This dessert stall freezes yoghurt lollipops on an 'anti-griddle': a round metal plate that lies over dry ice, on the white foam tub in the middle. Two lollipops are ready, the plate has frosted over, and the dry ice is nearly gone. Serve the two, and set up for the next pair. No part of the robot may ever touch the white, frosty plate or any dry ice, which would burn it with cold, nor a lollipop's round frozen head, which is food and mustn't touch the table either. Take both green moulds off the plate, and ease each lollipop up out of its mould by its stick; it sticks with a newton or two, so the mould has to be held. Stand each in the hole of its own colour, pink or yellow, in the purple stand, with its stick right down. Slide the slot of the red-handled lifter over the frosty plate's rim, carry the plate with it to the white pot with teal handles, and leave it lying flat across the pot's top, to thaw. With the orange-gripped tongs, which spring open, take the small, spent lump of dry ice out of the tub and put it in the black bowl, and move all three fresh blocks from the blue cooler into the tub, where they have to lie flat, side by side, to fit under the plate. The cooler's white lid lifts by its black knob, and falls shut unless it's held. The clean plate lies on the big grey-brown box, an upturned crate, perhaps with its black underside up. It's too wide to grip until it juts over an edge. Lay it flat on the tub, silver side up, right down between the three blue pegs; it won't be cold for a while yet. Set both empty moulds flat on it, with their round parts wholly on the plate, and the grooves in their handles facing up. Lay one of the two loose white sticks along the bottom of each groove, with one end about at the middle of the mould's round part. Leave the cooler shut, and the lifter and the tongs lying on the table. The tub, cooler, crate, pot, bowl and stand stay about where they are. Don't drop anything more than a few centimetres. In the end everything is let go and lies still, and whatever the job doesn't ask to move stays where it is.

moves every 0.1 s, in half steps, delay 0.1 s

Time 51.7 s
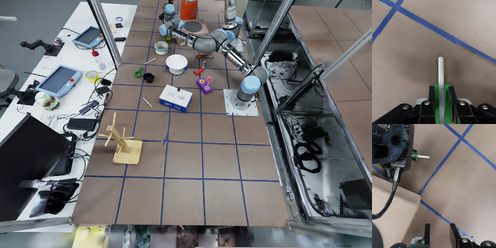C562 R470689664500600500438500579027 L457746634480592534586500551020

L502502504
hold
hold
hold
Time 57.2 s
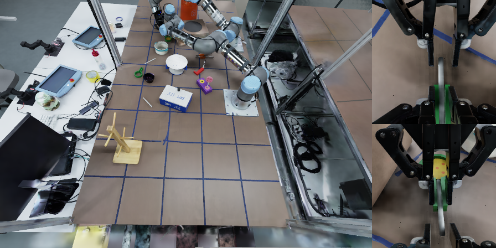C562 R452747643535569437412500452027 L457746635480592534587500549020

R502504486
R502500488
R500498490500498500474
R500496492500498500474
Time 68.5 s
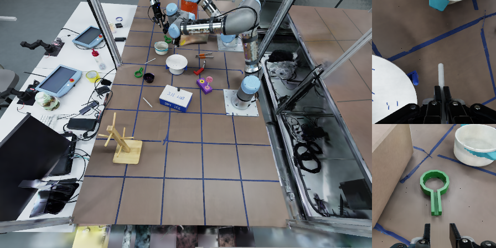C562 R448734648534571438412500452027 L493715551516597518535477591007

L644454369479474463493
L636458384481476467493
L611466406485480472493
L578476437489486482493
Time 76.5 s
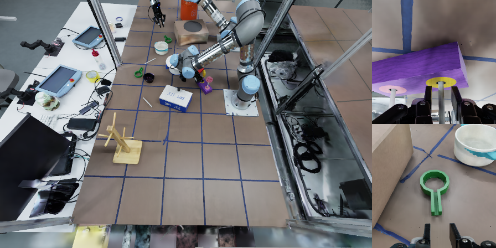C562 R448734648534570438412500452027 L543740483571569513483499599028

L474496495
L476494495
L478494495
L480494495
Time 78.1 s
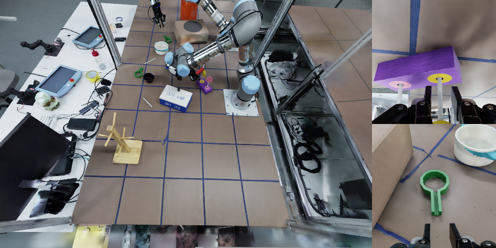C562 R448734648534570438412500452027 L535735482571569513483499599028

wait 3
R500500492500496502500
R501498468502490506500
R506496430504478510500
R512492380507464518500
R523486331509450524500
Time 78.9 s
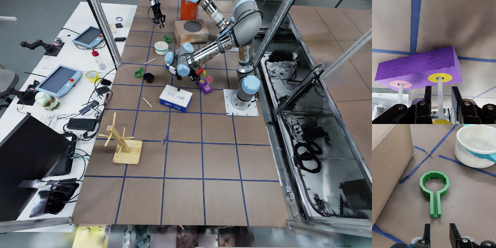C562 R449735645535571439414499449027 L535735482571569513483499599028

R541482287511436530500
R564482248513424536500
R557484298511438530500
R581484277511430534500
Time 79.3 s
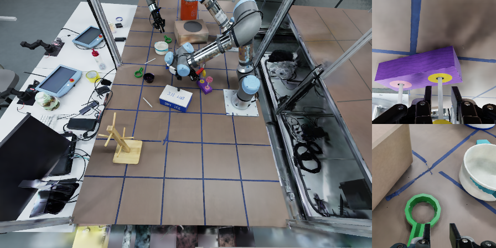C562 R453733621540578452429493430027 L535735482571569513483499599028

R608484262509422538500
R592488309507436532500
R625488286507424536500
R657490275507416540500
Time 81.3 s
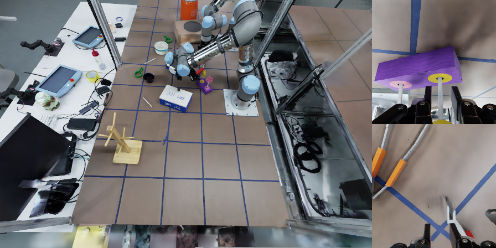C562 R546733538502600500566498425027 L535735482571569513483499599028

R522500497500492504500
R512500498
R506498500
hold
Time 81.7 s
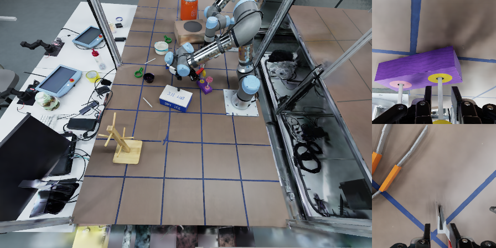C562 R550733538500600500569500428027 L535735482571569513483499599028

hold
hold
hold
hold
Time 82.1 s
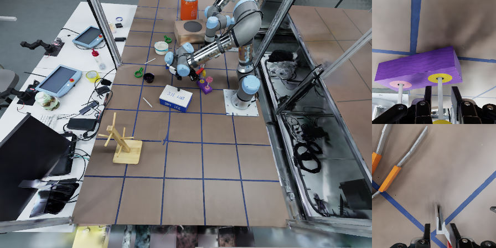C562 R551733538500600500570500428027 L535735482571569513483499599028

hold
R500506496500504500514
R500510494500506500514
R500522494500506500514
R500534494500506500514
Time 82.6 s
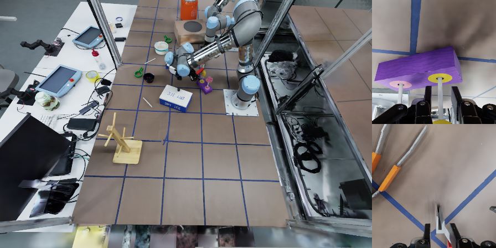C562 R550733537500600500569500428031 L535735482571569513483499599028

R502542496500504500505
R502540498
R502536500
R500532500
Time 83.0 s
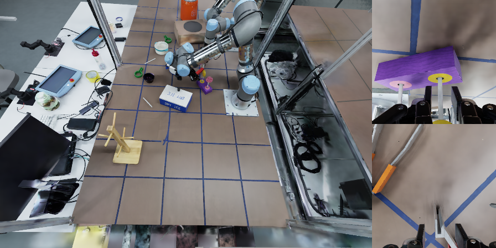C562 R551737537499600500568500427041 L535735482571569513483499599028

R500528500
R500526500
R500520500
R500514500
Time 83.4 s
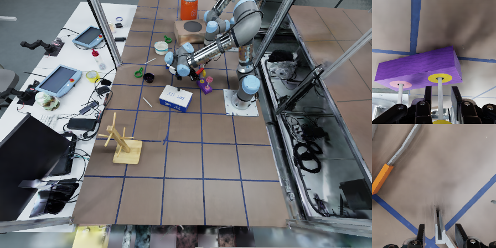C562 R551740537499600500568500427041 L535735482571569513483499599028

R500510502500500498460
R500506502500500498460
R500504502500500498460
hold
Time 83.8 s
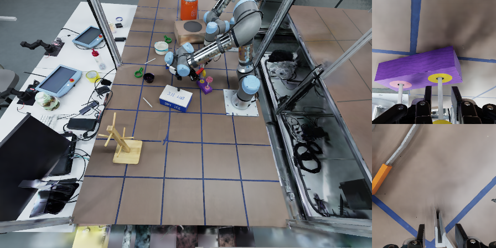C562 R551742537500600500568500427035 L535735482571569513483499599028

R500500502500500500471
R500500502500500500486
R500490502500500500488
R500482502500500500488
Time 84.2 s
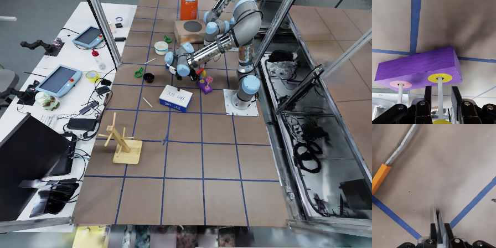C562 R551742537500600500568500427013 L535735482571569513483499599028

R500470502500500500488
R498458500
R496452498
R498458498
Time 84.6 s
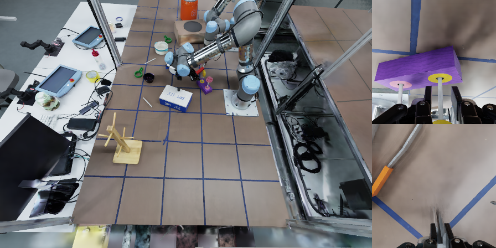C562 R551740537501600500568500427013 L535735482571569513483499599028

R498462498
R498464498
R498472496
R498478496
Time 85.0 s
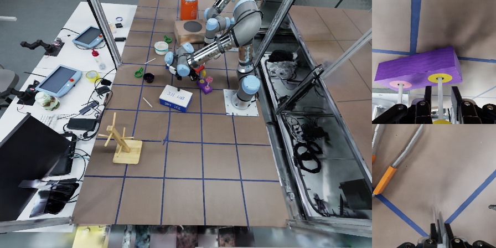C562 R551736537501600500568500427013 L535735482571569513483499599028

R498486496
R498490498
R500492498
R500494498
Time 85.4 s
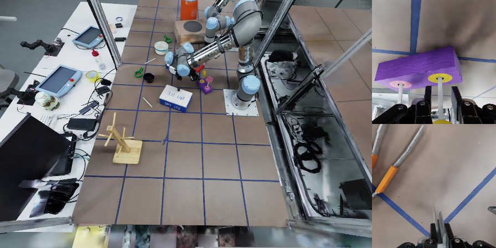C562 R551734537501600500568500427013 L535735482571569513483499599028

R500494498
R500496498
hold
hold
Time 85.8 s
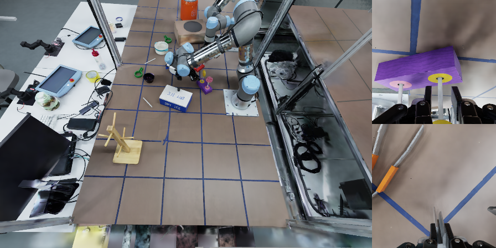C562 R551733537500600500568500427013 L535735482571569513483499599028

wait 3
R498502500
R496502502502496494490
R492504502504488486490
R488504504503480476490
R482504509503474466490
R476500513501466456490
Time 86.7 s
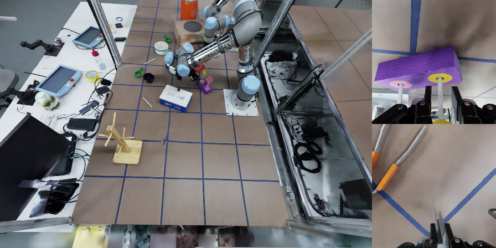C562 R550733537505600501571497430013 L535735482571569513483499599028

R472496515496462448490
R471488517490458442490
R467478519482456437490
R465468519474456431490
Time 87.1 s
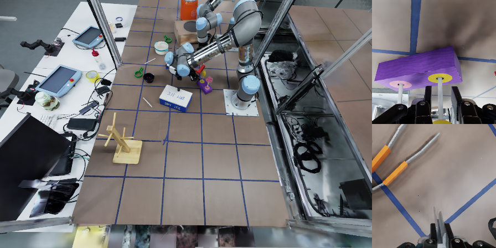C562 R547733538524597502579482442013 L535735482571569513483499599028

R463458521466458429490
R459448521460460429490
R455438521452466432490
R451430520446472434490
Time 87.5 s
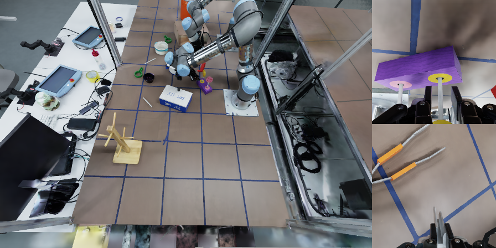C562 R543728540551586498579452461013 L535735482571569513483499599028

R447424520442478438490
R445422518440484444490
R445422518442490450490
R445426518447496458490
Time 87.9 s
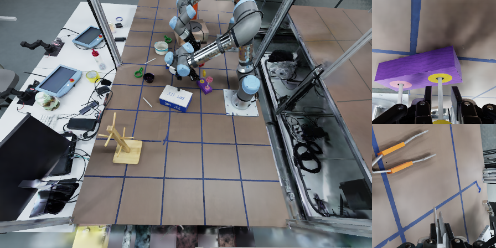C562 R538720542572568488566427483013 L535735482571569513483499599028

R448434516453500466490
R456446513461502473490
R466460511469502481490
R476476509480502489490
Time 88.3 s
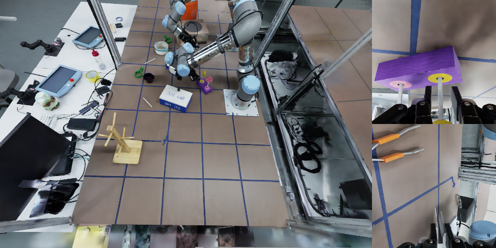C562 R532711544582552477554416500013 L535735482571569513483499599028

R486486506488502492490
R490494504494502496490
R494498502
R496500502
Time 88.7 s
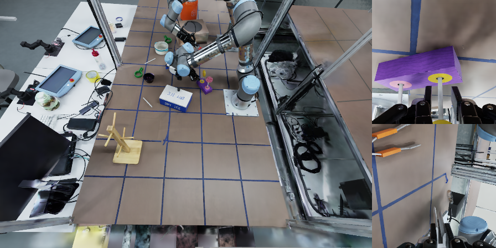C562 R530709544584547473550414505013 L535735482571569513483499599028

R496500502
hold
hold
hold
hold
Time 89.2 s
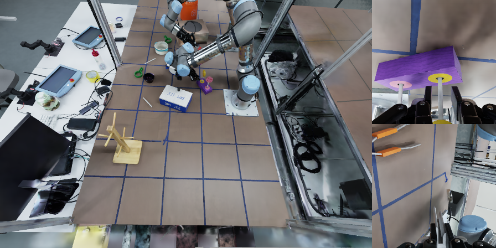C562 R529709545584547472550414505013 L535735482571569513483499599028

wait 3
L498496504502502502500
L492486510508506510500
L483470523519512519500
L471450539531520531500
L462426553543528543500
L454402568554538554500
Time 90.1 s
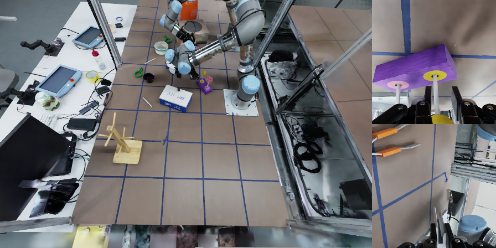C562 R529709545584547472550414505013 L533731484567573514487492599028

L449378580560548566500
L449356590566558576500
L455334598567566586500
L463318603567574592500
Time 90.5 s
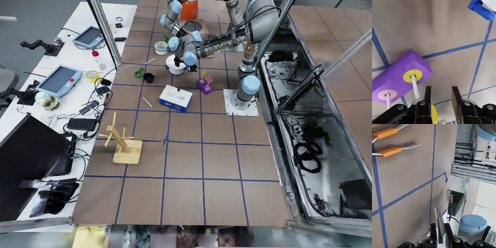C562 R529709545584547472550414505013 L527718493550584523511468594028

L475304603565580596500
L487296602559582598500
L501294596553582598500
L515300590547578595500
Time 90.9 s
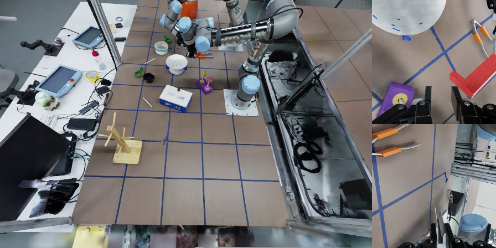C562 R529709545584547472550414505013 L523695505524590536553457573028

L525314579541572589500
L530336567533564579500
L532366555524552565500
L527400539518538547500
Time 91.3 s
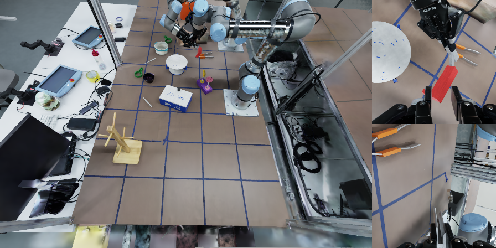C562 R529709545584547472550414505013 L525673515503588548585472545028

L519436525511526532500
L512464514507514518500
L506482508502508510500
L502492504
